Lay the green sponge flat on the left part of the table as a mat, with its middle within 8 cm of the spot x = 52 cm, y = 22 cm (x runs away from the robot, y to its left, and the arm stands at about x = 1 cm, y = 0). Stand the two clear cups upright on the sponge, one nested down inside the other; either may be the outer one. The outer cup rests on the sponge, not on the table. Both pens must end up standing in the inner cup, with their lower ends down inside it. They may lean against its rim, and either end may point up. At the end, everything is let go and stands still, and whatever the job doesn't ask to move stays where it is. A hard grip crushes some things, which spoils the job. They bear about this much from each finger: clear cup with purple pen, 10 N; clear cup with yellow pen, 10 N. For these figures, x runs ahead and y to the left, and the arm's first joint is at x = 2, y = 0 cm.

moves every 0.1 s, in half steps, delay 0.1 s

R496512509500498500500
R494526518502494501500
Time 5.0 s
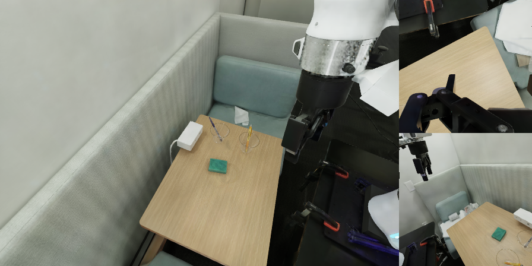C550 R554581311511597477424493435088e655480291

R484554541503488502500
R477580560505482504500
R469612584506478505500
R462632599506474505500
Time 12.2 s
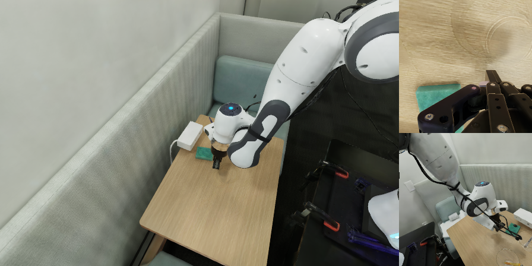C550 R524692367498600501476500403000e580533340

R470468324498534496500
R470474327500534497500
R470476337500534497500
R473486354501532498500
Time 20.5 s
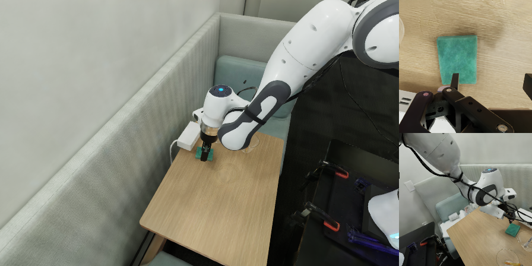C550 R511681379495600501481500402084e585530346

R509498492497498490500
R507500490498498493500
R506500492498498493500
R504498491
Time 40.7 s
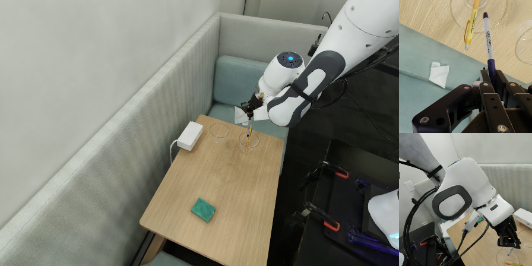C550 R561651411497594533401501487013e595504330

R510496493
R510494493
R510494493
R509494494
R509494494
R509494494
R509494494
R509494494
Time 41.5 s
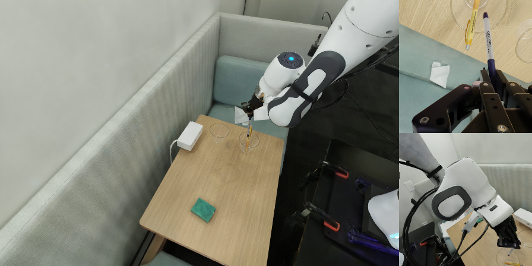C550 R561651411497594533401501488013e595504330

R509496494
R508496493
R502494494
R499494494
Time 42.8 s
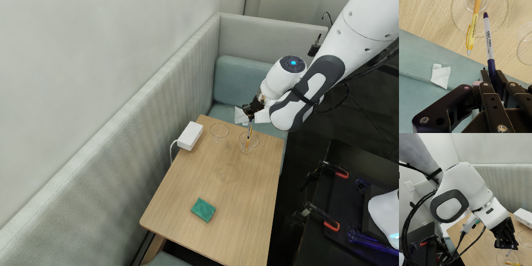C550 R562653409496594534401500489013e593505330

R490592497
R491578508
R491566516
R488544516
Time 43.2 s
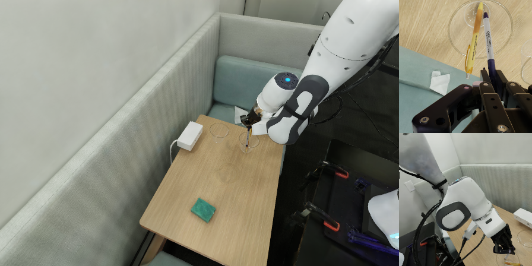C550 R562665406497594534401501489013e588513333

R488528513
R486516509500500503519
R487510508499500502519
R488510506499502502519
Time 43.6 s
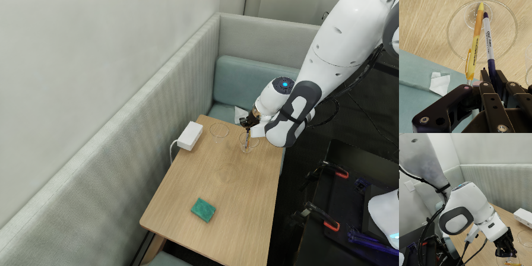C550 R562668407497594534401501489017e586516335

R488510506499502502511
R489510504
R489510504
R490510503
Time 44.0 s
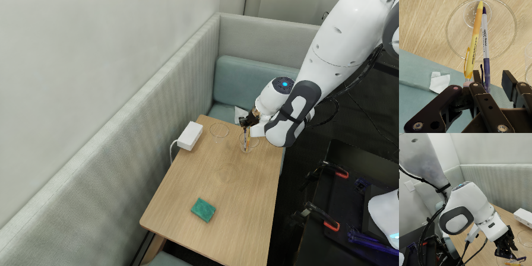C550 R562668407497594535401501489032e586516335

R490512503
R490512503
R490512503
R490510503
R490510503
R490496503
R493480502
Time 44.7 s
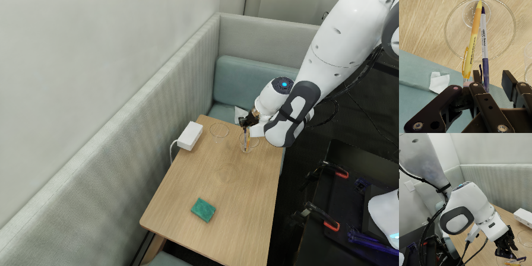C550 R561668408497594535401500489032e586516335

R490456507496496502500
R486430509493490502500
R477432520482476507500
R476444522472464507500
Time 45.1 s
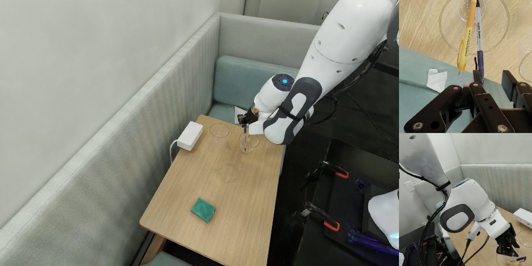C550 R559664409494594535401499488032e589514336

R482456524474466508500
R474462551476460509500
R460472563473454509500
R443490562469448511500
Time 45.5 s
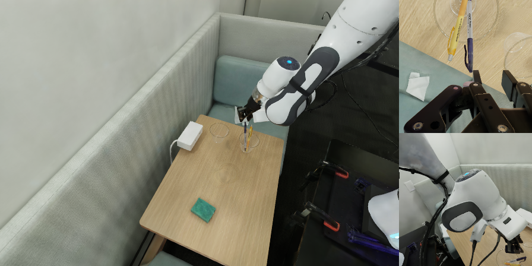C550 R556660413485597521404491474032e604509349

R438502566469444514500
R441526565468444516500
R443550559467444517500
R443570549466444519500
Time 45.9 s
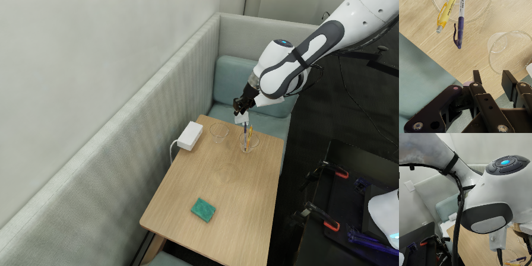C550 R549658420477597501414480453032e621514363

R443580545467444520500
R449582531467446520500
R455578523470448520500
R464562515475458516500
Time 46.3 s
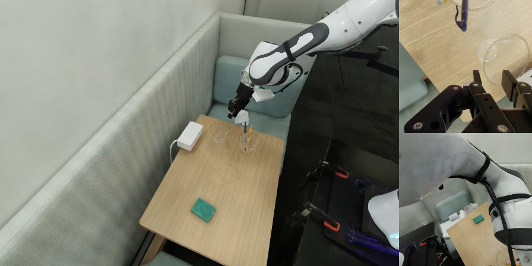C550 R544668423472593478430464438032e627531374

R473546512483468512500
R482526514490478507500
R489510514495486504500
R495498514499490502500
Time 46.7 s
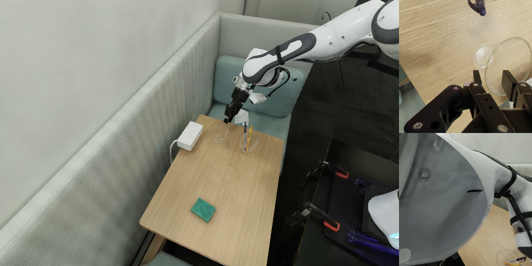C550 R540676423470589465441454433032e627545379

R499494512500490500500
R501494508500492500500
R502494507501492498500
R504496508500492497500
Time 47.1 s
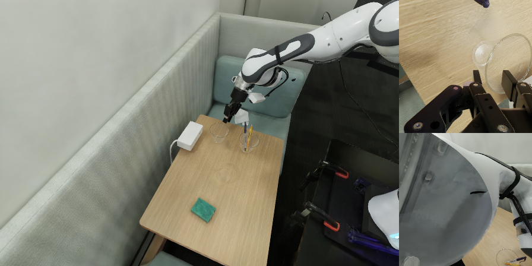C550 R539676423469588465442453433032e627547379

R504496508500492497500
R504496508501492498500
R502496507501492498500
R504496505501492498500
R504496505501492498500
R504498505501492498500
R504498505501492498500
R504498505501492498500
R504496505501492498500
R502496507501492498500
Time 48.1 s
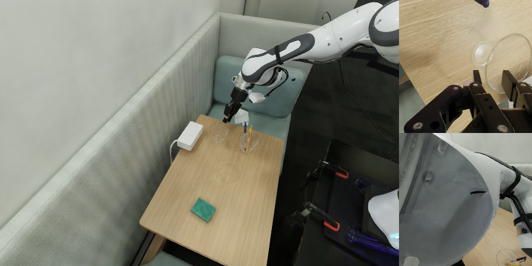C550 R539676424469588465443453433032e627547379

R502496507501494498500
R504498505
R504498505
R504498505
R504498505
R504498505
R504498505
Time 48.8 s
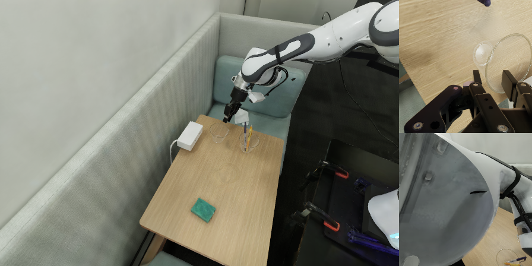C550 R539675424470589465443454432032e627547379

R502498504
hold
hold
hold
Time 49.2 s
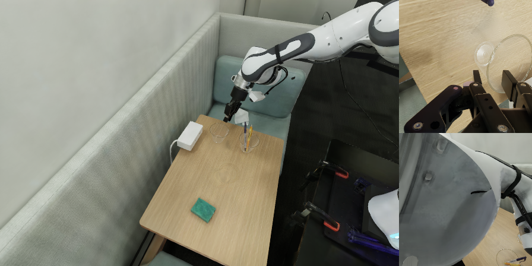C550 R540675424471589464444454431032e627547379

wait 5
R495512494
R491526488
R484542481
R480554480
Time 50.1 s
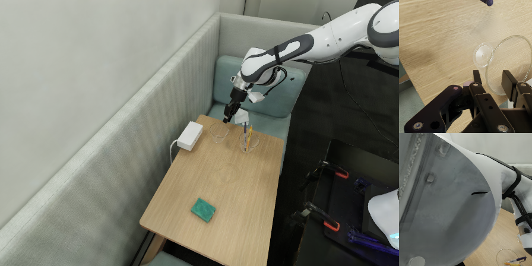C550 R539677423471589463445454431032e627548379

R480558483
R482558491
R487542500504504501475
R494526508506504499475
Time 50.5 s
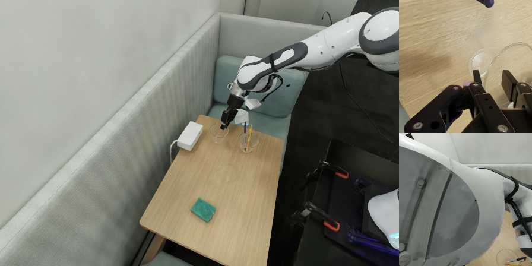C550 R536683418472588461445452431031e624553379

R499514514506504499478
R501506516506504499488
R501504516506502499500
R502506511
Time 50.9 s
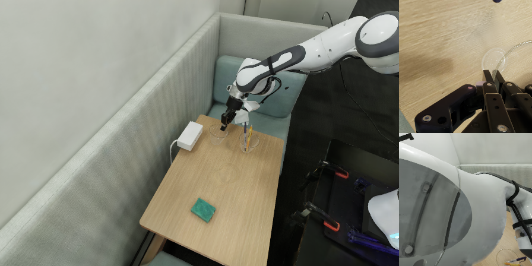C550 R536685418471588461445452432007e624555379

R501506508
R501508508
R501508508
R501508508
R504508508
R504506508
R498504503
R494502498
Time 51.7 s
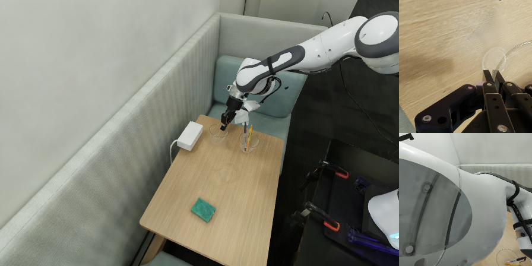C550 R536685419471588462445452431007e623555379

R489500492
R485496486
R485490484
R484484481
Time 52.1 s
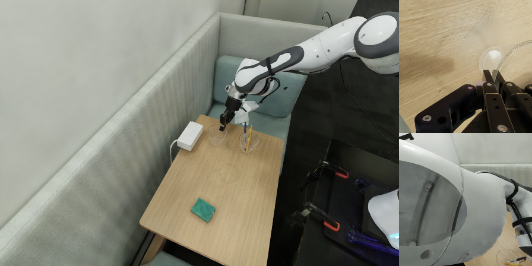C550 R534685417472588462446452431007e622555379

R487476480503506500500
R490466477503506500500
R492454477501506498500
R494446478501506498500
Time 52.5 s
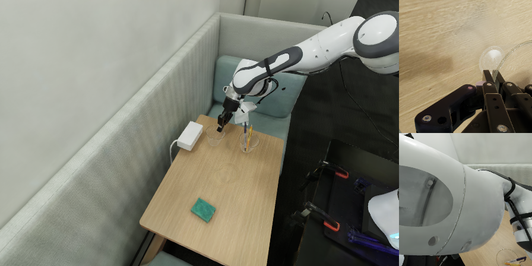C550 R531684415471588462447453430007e621554378

R496436469502506497500
R499432459502506497500
R498440423502506497500
R499452392504506495500
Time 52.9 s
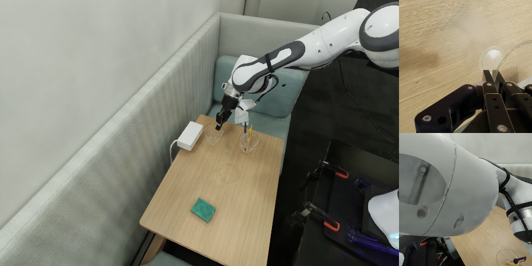C550 R528678413472588463447453429007e621548377

R499462362504506495500
R501470346504506495500
R503470340505506494500
R506470339505508494500
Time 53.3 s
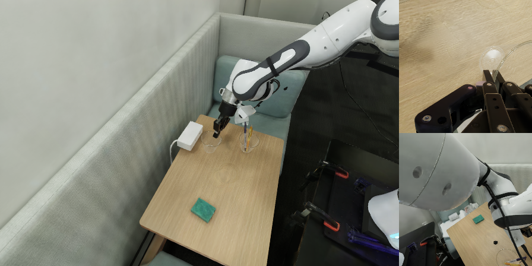C550 R524675395472589464447454429007e619540375

R509468342505508494500
R510466344506508492500
R512466348506508492500
R512468351506508492500
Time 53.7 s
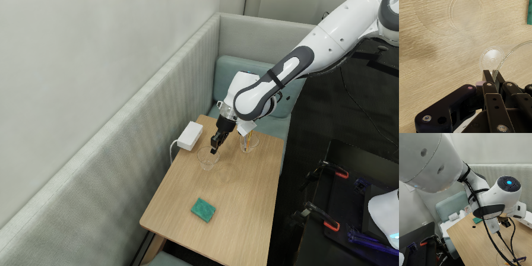C550 R520674372473590465446456428007e614532370

R513470354506508492500
R515472358508508493500
R515474361509508492500
R517476365509508492500
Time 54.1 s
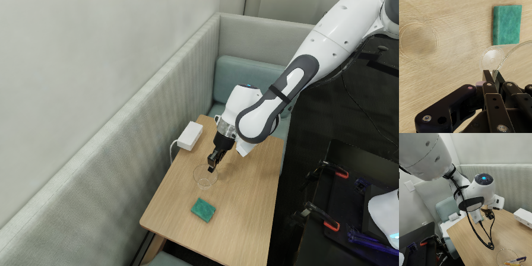C550 R516671349474590465446457428007e606527364

R518492386510508493500
R520508410510508493500
R525522451509508494500
R528528483506510495500
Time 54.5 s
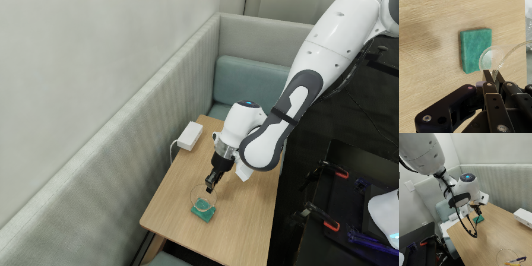C550 R514672329476591467446459427007e597524355

R527520508505510496500
R524512515504510498500
R520506513503510500500
R517502508502508501500
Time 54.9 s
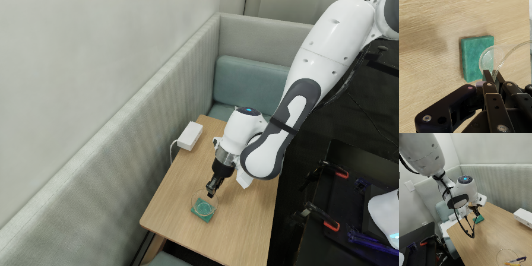C550 R516675328478592469445462426007e594524353

R516500505502508501500
R516500505500508500500
R516500505500508500500
R516500505501508498500
R516500505501508498500
R516500505501508498500
R516500505501508498500
R516500505501508498500
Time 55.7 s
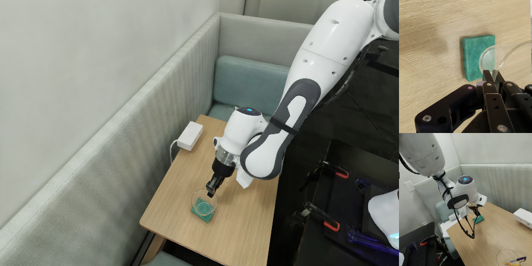C550 R516675328477592469444462426007e594524353

R515500504502506501500
R514498501
R510496500
R507496500
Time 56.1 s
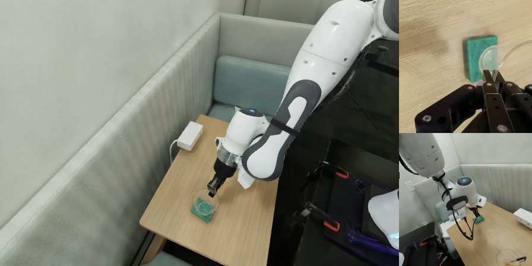C550 R517675328476592470443462427007e594524353

R506494502
R505494504
R505494504
R505494504
R505494504
R505494504
R506494502
R504496501
R504494501
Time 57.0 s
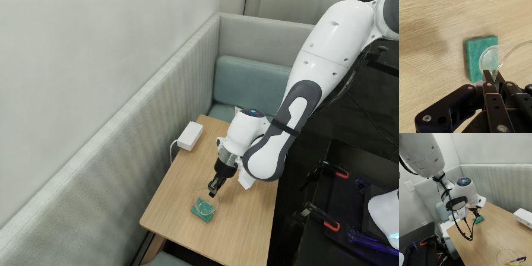C550 R517675328476592470442462428007e594524353

R503494500
R502494501
R496502505502500501500
R491510508501500506500
R488520509502500507500
R487530508502500507500
R490536503
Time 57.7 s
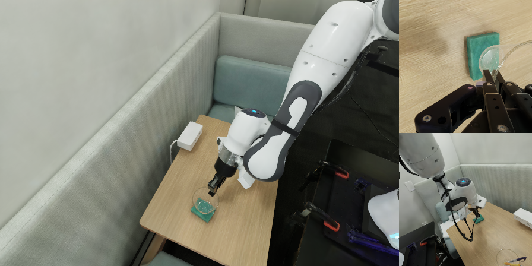C550 R517676330474592472442462428007e594525353

R490540500
R487534500
R484526501
R483518500500494503525
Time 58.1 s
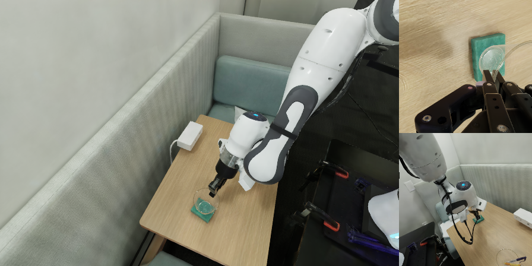C550 R518679330473592472441461429007e594528354

R483514500500494503525
R486512499500494503522
R486512499500494503513
R487512498
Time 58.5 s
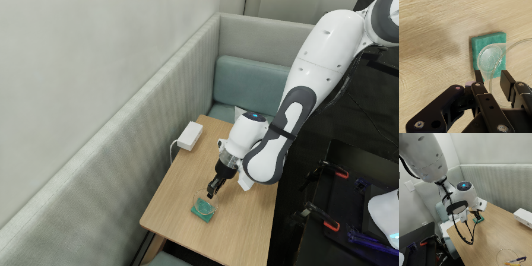C550 R517679330473592472442461429030e593528355

R487512498
R487512498
R487512498
R487514498
R490512497
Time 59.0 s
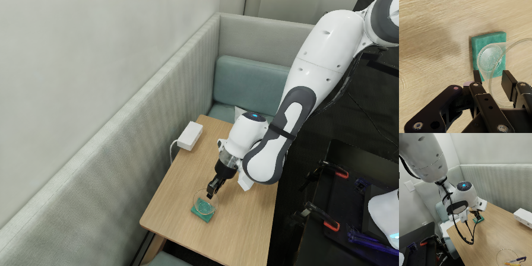C550 R517680330473592472442461428032e593529355

R492510497
R494506498
R499490504
R504474508
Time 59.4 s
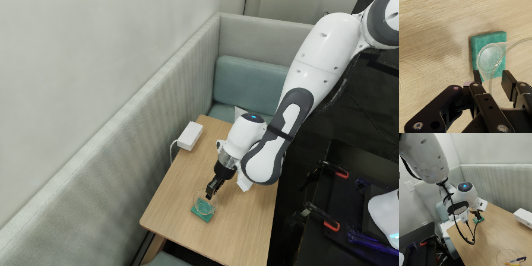C550 R516681330472592471443460428032e593530355

R514446518
R525418527
R547416551507500490500
R570426570516502479500
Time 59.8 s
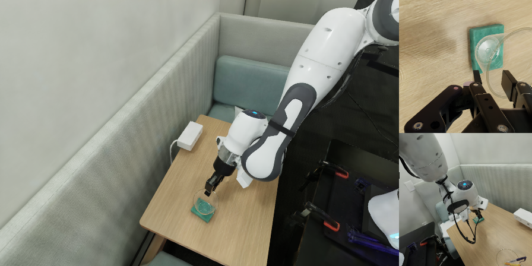C550 R515676333470591472443460428032e595527355

R589446598527506465500
R600462616534510455500
R603468628540514450500
R598468632543516450500
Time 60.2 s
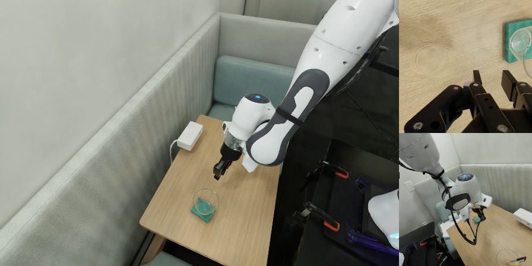C550 R526672349483597484437477426032e596516347

R596470635543518450500
R593476638543518450500
R593486638542518451500
R593494638541518453500
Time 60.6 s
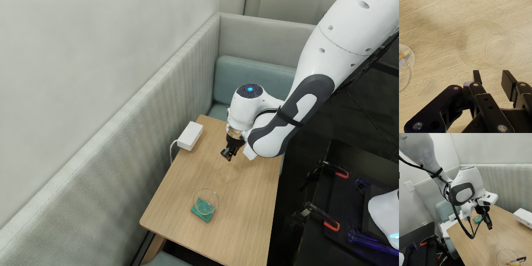C550 R540669370506600507430509429032e589510331

R582514617538518456500
R569534597536516459500
R549546565527512468500
R534550541522510474500
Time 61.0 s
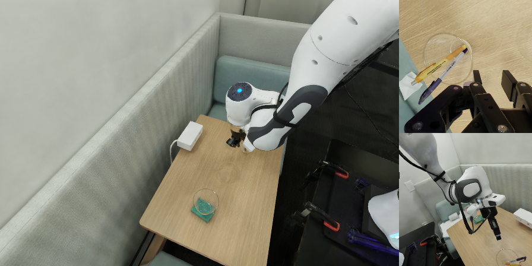C550 R551669386526594523430535438032e583514324

R522538524514508481500
R515522516508506486500
R512508514506504489500
R513500512503504492500
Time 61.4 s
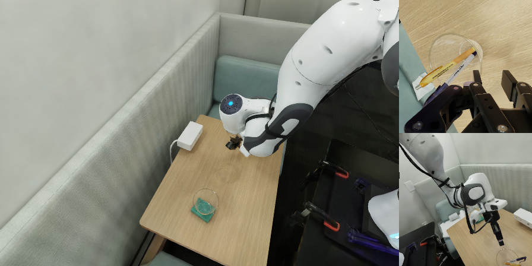C550 R553674389532590529431543442032e577521321

R516498509503504492500
R515498506502504494500
R515500504502504494500
R515500504502504494500
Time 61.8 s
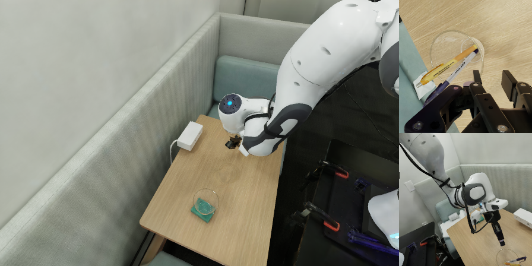C550 R552674390533590529431544442032e577521321

R515500504502504494500
R515500504502504494500
R515500504502504494500
R513500502502504494500
R509500502
R504502501
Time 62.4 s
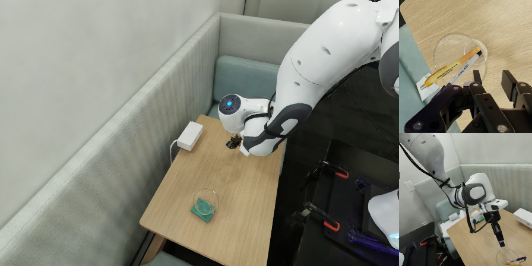C550 R554674390535589529431545443032e577521321

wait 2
R505512504
R510520507
R514534511
R516542515
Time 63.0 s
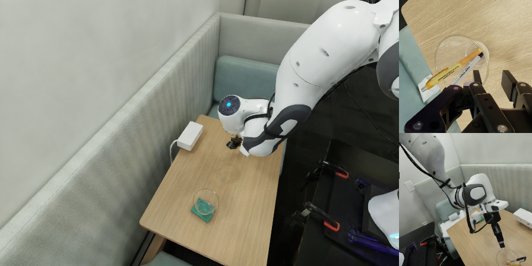C550 R555675390536589529432547444032e576522321

R517550518
R514554521
R510552520
R507546518498500506500
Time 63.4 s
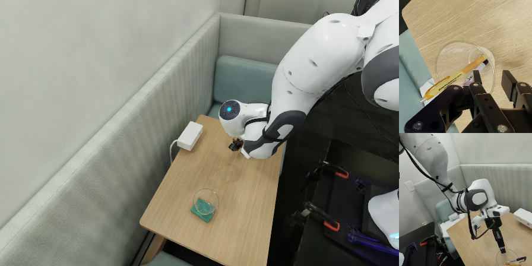C550 R559680392538587530433548444032e574527322

R500534513498500506475
R494522508498500506475
R489514502497500508478
R488510499497498508488
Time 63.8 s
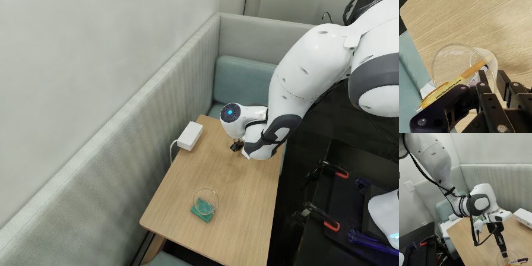C550 R560684394539587530433549445014e573530324

R490510497497500508500
R491510496497500508500
R491510496497500508500
R492510497497500508500
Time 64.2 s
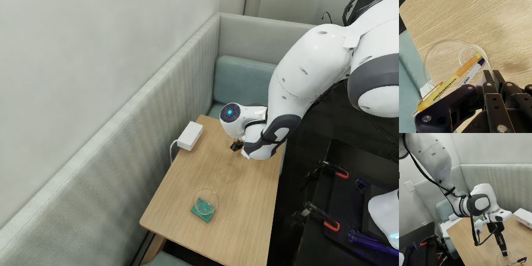C550 R560684395539587530433549445007e573531324

R492510497497500508500
R492510497497500508500
R492510497497500508500
R492510497497500508500
R500508500496500505500
R508504503
R514498508
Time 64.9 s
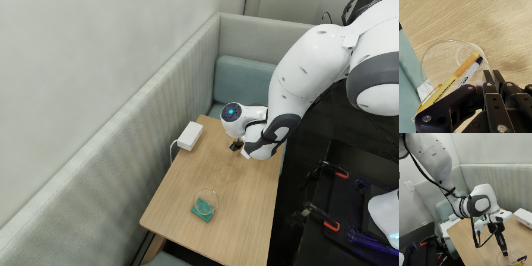C550 R559685395537588530431547445007e573531325

R517494510
R522488511
R523482512
R526472512
